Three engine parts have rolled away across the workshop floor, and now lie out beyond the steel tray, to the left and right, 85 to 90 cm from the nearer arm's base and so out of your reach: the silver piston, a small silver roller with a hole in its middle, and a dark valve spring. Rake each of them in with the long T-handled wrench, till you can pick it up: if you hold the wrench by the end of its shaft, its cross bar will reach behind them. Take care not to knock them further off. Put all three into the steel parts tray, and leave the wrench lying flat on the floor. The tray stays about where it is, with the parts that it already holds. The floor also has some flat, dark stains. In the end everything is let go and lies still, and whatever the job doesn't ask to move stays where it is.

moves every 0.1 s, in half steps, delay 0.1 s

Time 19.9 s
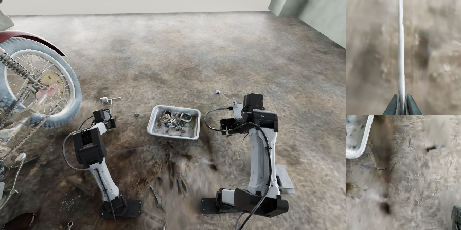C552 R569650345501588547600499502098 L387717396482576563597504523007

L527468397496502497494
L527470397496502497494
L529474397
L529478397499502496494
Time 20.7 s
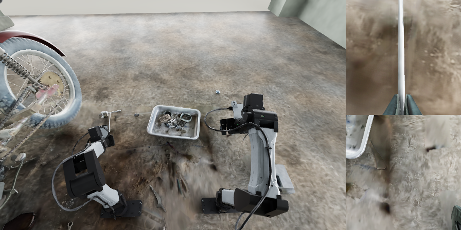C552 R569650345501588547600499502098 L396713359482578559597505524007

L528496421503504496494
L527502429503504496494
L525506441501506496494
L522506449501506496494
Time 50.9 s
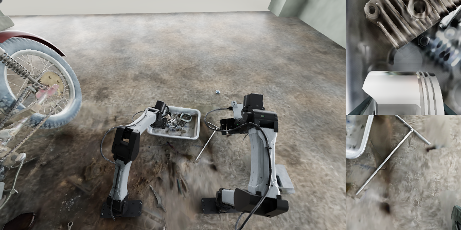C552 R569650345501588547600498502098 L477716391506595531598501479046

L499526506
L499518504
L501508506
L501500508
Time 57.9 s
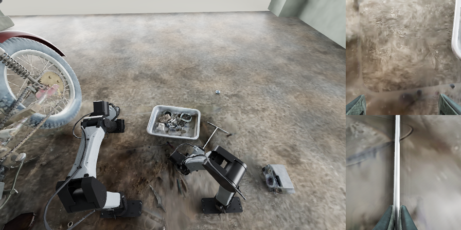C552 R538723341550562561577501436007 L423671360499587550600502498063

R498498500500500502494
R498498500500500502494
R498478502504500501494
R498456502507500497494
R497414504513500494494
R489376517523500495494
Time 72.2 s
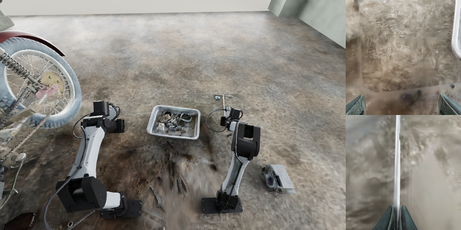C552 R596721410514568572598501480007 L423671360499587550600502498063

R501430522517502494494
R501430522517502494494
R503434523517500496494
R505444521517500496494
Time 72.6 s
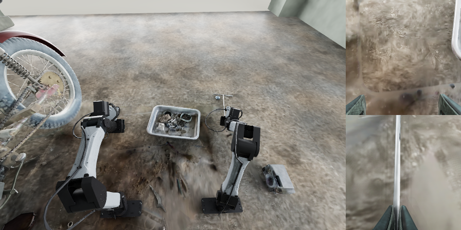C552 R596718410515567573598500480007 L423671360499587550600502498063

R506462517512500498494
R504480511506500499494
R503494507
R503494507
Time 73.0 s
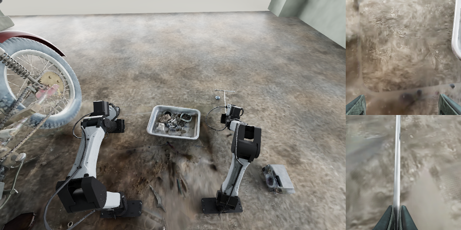C552 R596713412516563576598500479007 L423671360499587550600502498063

R503494507
R503494507
R503494507
R503494507
R504498503
hold
R502504498
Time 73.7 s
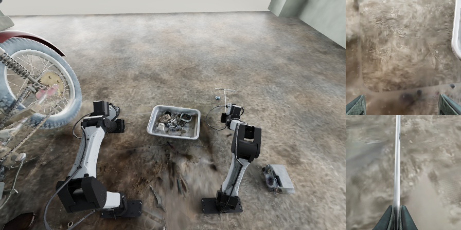C552 R596712413516562576598500479007 L423671360499587550600502498063

R502504498
R500504500
R500504500
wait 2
R503504519498500502494
R506504539496500501494
R508508556494500501494
R506528555490500503494
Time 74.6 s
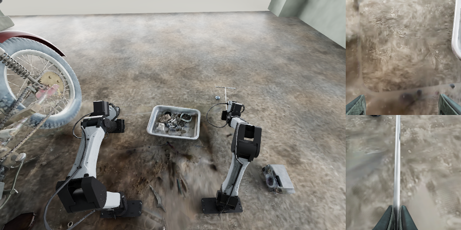C552 R598707419516562577598500479007 L423671360499587550600502498063

R496556526481500505494
R490570503475500506494
R485572482473500508494
R483566477477500507494
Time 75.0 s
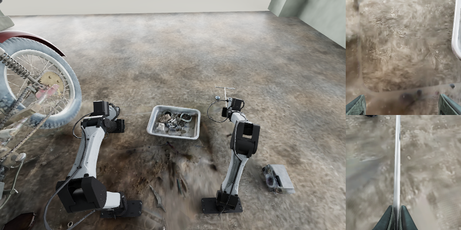C552 R598712420515570570598501479007 L423671360499587550600502498063

R480552471479500505494
R479544465479498505494
R474536454479498505494
R470528443479498505494
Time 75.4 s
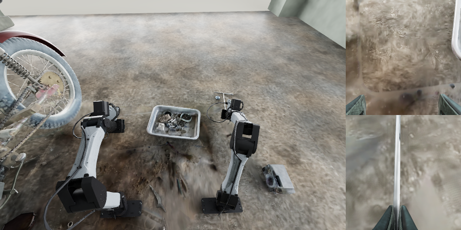C552 R598715417514575565598501478007 L423671360499587550600502498063

R465528422479498505494
R464534412479498505494
R467538406481498503494
R470540405483498504494
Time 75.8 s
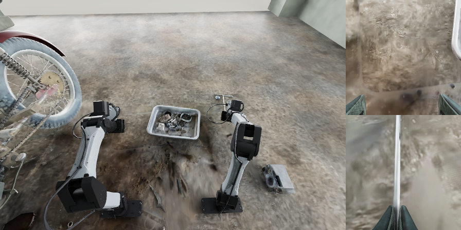C552 R595712409513578562598501479007 L423671360499587550600502498063

R470540401483498504494
R472538401483498504494
R474534401483498504494
R476534401483498504494
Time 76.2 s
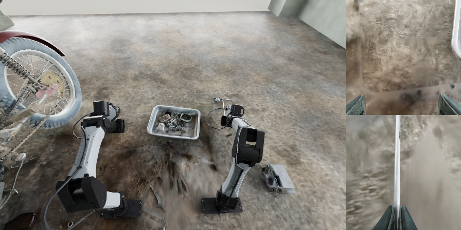C552 R592712397512579560598501479007 L423671360499587550600502498063

R478532402486500502494
R478532402486498502494
R480532402486498502494
R482530404486498502494
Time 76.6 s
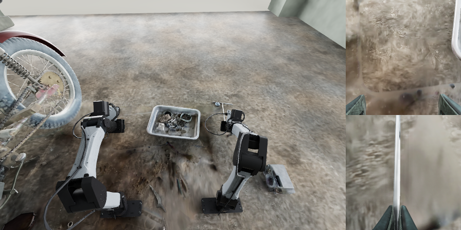C552 R589711386512580558598501478007 L423671360499587550600502498063

R484530403486498502494
R484530403486498502494
R484532405488498502494
R483532407488496502494
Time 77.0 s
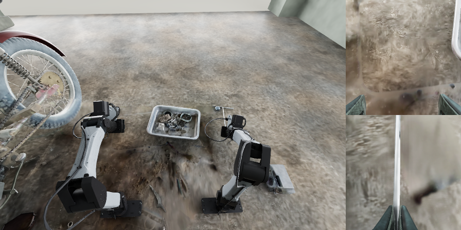C552 R587710374512581557597501478007 L423671360499587550600502498063

R484532417490496503494
R484534427490496503494
R491538450496496501494
R499544467504496499494
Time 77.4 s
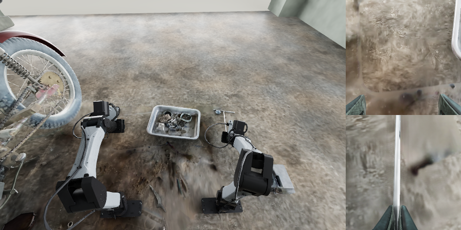C552 R586711366513581557597500477007 L423671360499587550600502498063

R511550481512494498494
R516554486518494499494
R521564483514492500494
R520582477506492503494
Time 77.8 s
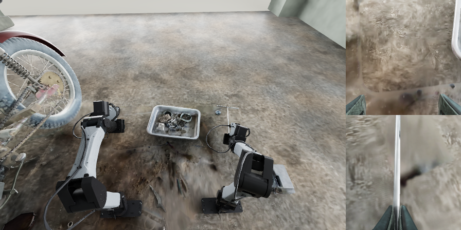C552 R592711370518568571597500475007 L423671360499587550600502498063

R513592470495490505494
R507584469493490507494
R492566471491490507494
R484550473491490507494
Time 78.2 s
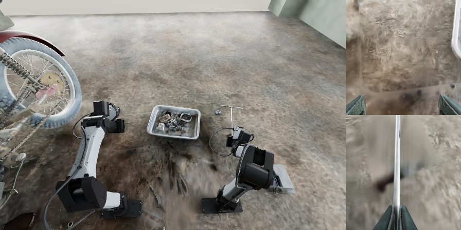C552 R598718369519565573597500475007 L423671360499587550600502498063

R477546474491490507494
R477544474491492507494
R479544475489492504494
R480546473489494506494
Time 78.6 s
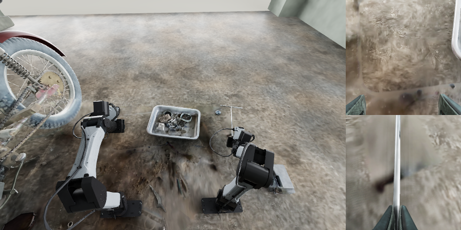C552 R597718369517565574597501477007 L423671360499587550600502498063

R483538477491494505494
R490522486495496503494
R496506497
hold
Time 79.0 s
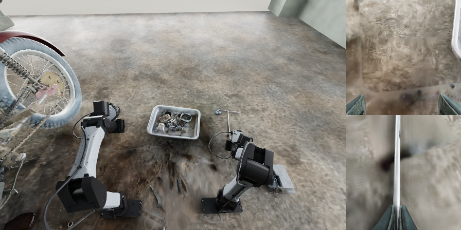C552 R595723366514569571598502479007 L423671360499587550600502498063

hold
hold
hold
hold
R500500498500502500540
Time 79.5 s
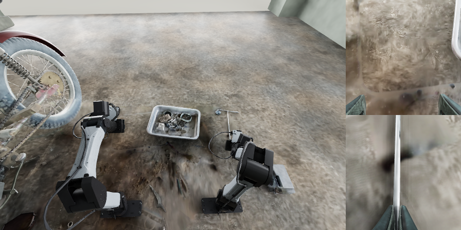C552 R595723366513569571598502480007 L423671360499587550600502498063

R500500498500502500540
R499504496498502502540
R499504494496502501527
R499504494496502501519
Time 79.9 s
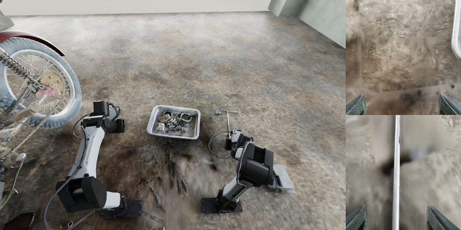C552 R595722366514568572598502480066 L423671360499587550600502498063

R499504496498502502506
hold
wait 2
R500478498
R501456496
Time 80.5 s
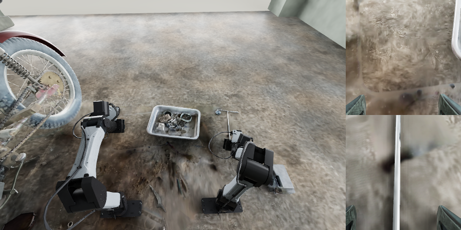C552 R595723365513569571598502480072 L423671360499587550600502498063

R501412504
R507374519507500495500
R507364566507500493500
R504374600505500491500
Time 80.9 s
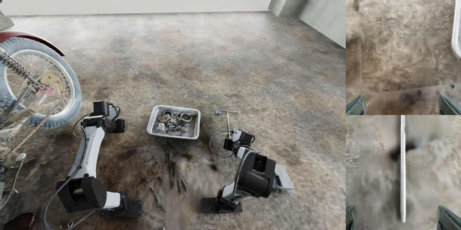C552 R594712364511574566598504479072 L423671360499587550600502498063

R486414633495500495500
R480452651484504498500
R476476660478506501500
R478476665480508499500
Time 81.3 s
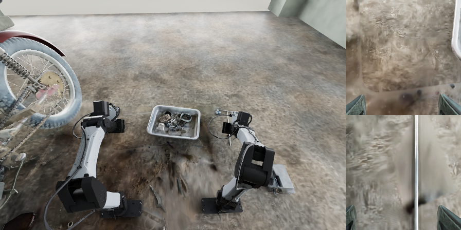C552 R589702386508581558598503482072 L423671360499587550600502498063

R483480659486508498500
R486490654488506498500
R492516624490506499500
R497534603496504497500
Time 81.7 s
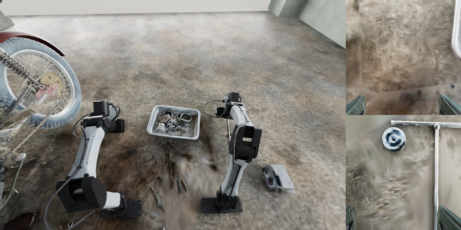C552 R585702410508587549598502481072 L423671360499587550600502498063

R500540567
R501536547
R500520528
R497504522
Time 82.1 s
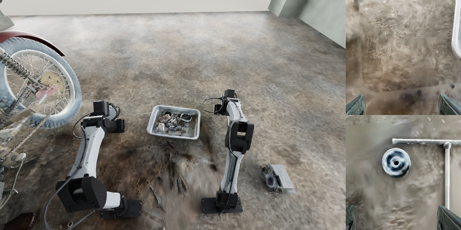C552 R586709416509588546598501479072 L423671360499587550600502498063

R497496520
R497496520
R497496520
R495498518
R496502514
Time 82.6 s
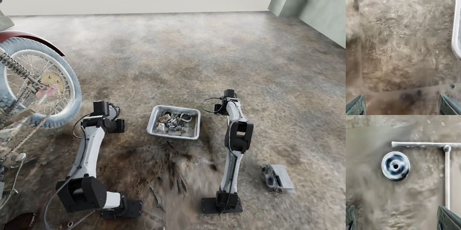C552 R586708418509588547598501479072 L423671360499587550600502498063

R497504508
R501504504
hold
hold
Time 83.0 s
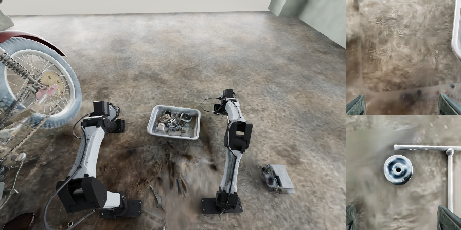C552 R585709419510587548598500480072 L423671360499587550600502498063

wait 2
R502510512
R505522523
R505544535
R506564539
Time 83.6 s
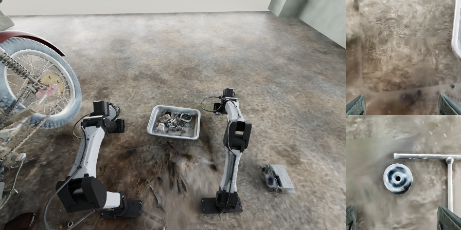C552 R586711423510586549598500480072 L423671360499587550600502498063

R505568533
R504564525
R503544519
R502528516
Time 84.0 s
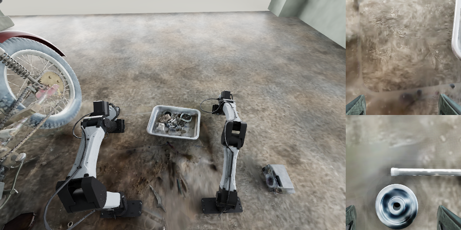C552 R587722428510587548598500480072 L423671360499587550600502498063

R501512508
R500504500
hold
hold
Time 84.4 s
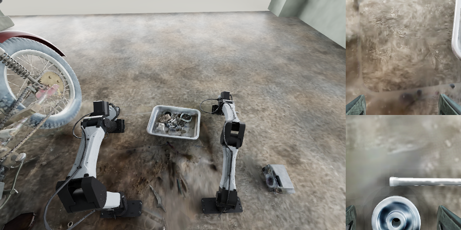C552 R587723430510587548598500480072 L423671360499587550600502498063

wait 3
R498502498498500500460
R498502498498500500460
R498502498498500500460
R498502500498500500463
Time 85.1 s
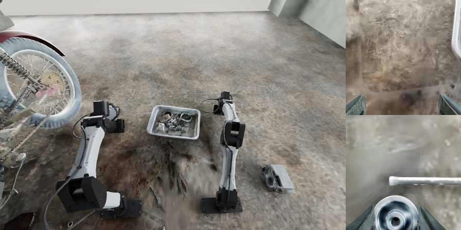C552 R587723429510587548598500479037 L423671360499587550600502498063

R498502500500500500464
R500502502500500500464
hold
hold
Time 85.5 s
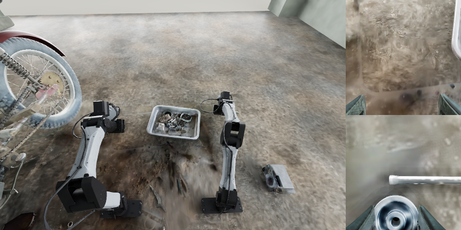C552 R587723430510587548598500479037 L423671360499587550600502498063

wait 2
R498480498502500500490
R499458496504500501490
R499416492508500499490
R497374490514500498490
R485340482519500497490
R473316478523500497490
R436346456514498498490
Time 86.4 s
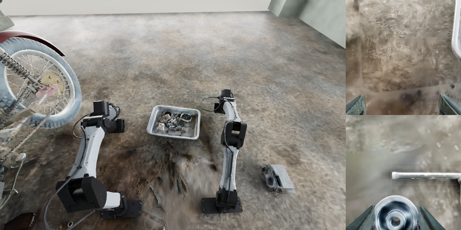C552 R586710428511585551598500479037 L423671360499587550600502498063

R406392438506496499490
R380442422498496500490
R371466416496496501490
R373468415496498501490
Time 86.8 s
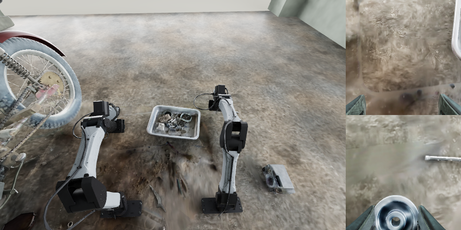C552 R566701418508586549599499484037 L423671360499587550600502498063

R379462416498500502490
R383456416500502502490
R383456414500502502490
R385464412498502502490
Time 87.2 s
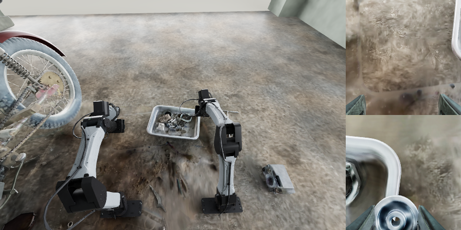C552 R543700405506589545599499489037 L423671360499587550600502498063

R389472413496504501490
R412500424494504501490
R435526436494506501490
R474558456494508501490
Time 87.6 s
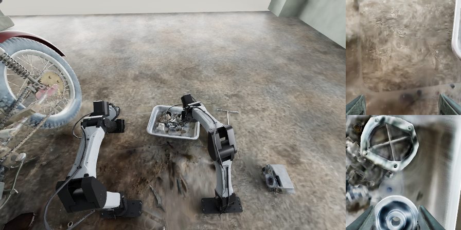C552 R523703393505592540600498492037 L423671360499587550600502498063

R498576473496508501490
R511578481496508499490
R515580480492506499490
R515570480492504497490
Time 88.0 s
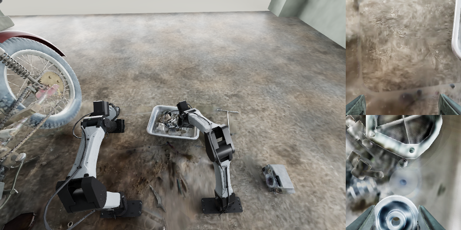C552 R521713392504591541599500490037 L423671360499587550600502498063

R515560480492502497490
R513536484494502497490
R512522486
R512516486
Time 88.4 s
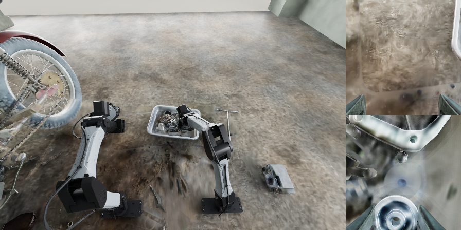C552 R521719391505592539599500489037 L423671360499587550600502498063

R512514486
R512514486
R512510490
R509502495
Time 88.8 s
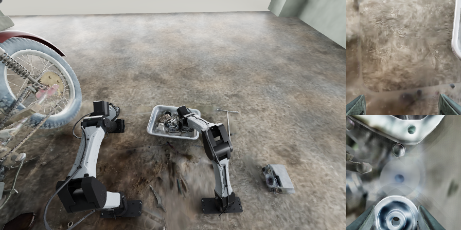C552 R522721390505593537599499489037 L423671360499587550600502498063

R506496501
R504494501
R502494500
R500494500
R500494500
R500494500
R500494500
R500494500
R502494500
R502494500
R500494500
R500494500
R500494500
R500496502
R500496502
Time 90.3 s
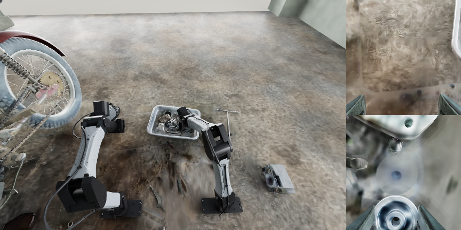C552 R522722389506593537599498489037 L423671360499587550600502498063

R500496502
R498496502
R498496502
R498496502502500500518
R498496502502500500518
R500496502500500500516
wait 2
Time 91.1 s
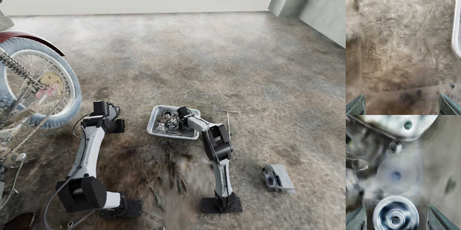C552 R522721389506592538599498489054 L423671360499587550600502498063

hold
R498478502
R499456506502500500500
R497406520508500503500
R493362531514498504500
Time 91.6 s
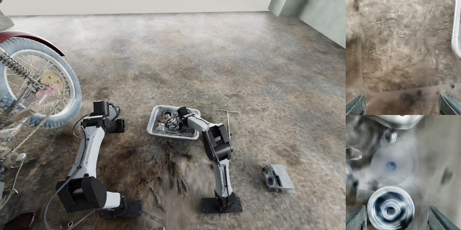C552 R523718387508594533599496489054 L423671360499587550600502498063

R498332524519498505500
R510326514521498505500
R537350471522496501500
R557374440524494500500
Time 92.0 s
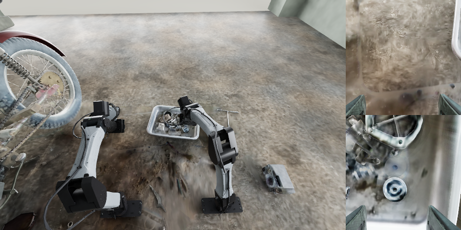C552 R524692387505591542599500488054 L423671360499587550600502498063

R570408411521492497500
R571434405519490495500
R560460420513490494500
R553476431509490493500
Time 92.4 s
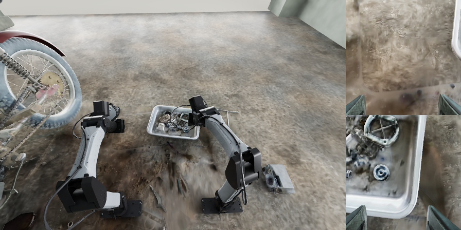C552 R536675371503584554599502490054 L423671360499587550600502498063

R537488453505490493500
R525496467503492494500
R512506486499492496500
R507514495497494495500
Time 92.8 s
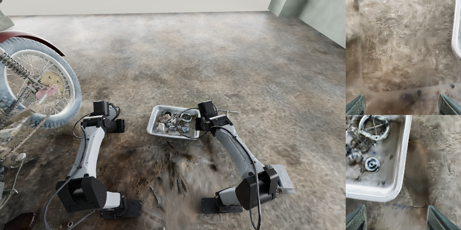C552 R541670364503581559600502492054 L423671360499587550600502498063

R502518498494494497500
R500520500494494497500
R500518500494496497500
R498518500494496497500
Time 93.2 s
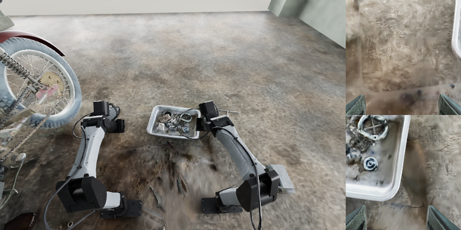C552 R541670364504581558600501493054 L423671360499587550600502498063

R498516500496496499500
R498514502
R498510502
R495504503
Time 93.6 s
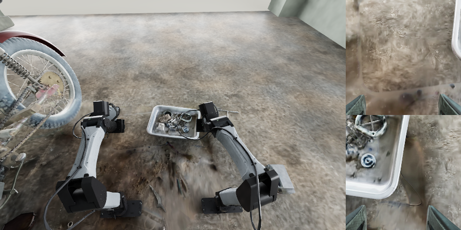C552 R542672364504582557600500494054 L423671360499587550600502498063

R497504504
R497504504
R500504502
R500504502
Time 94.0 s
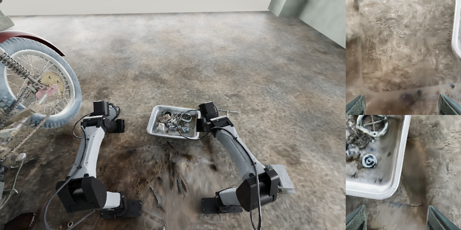C552 R541672364503582557600500494054 L423671360499587550600502498063

hold
hold
hold
hold
